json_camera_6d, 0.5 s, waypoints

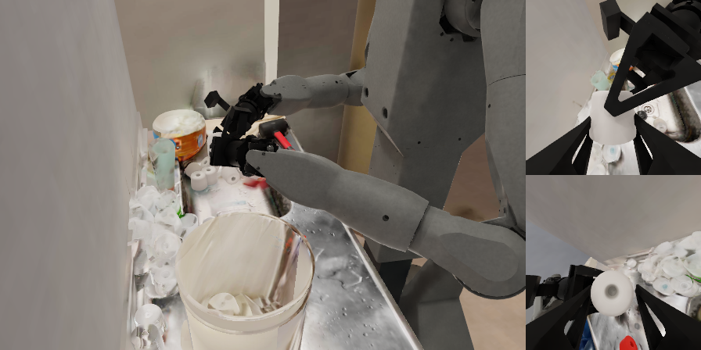R -107 -84 991, -47 63 -63, -49 41 77, 67. L -105 -61 976, -49 -13 86, 86 6 50, 49. Base. Camera 909, 0 -81 -58
{"right": {"position": [-0.107, -0.084, 0.991], "rotation": [-0.740, -0.664, -0.112, -0.485, 0.410, 0.772], "gripper": 0.067}, "left": {"position": [-0.105, -0.061, 0.976], "rotation": [0.119, -0.990, -0.080, 0.863, 0.064, 0.501], "gripper": 0.049}, "base": [0.000, 0.000, 0.000]}

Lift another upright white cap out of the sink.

{"right": {"position": [-0.090, -0.110, 1.042], "rotation": [-0.738, -0.665, -0.116, -0.461, 0.371, 0.806], "gripper": 0.057}, "left": {"position": [-0.079, -0.063, 0.907], "rotation": [0.093, -0.995, -0.046, 0.861, 0.057, 0.506], "gripper": 0.006}, "base": [0.000, 0.000, 0.000]}
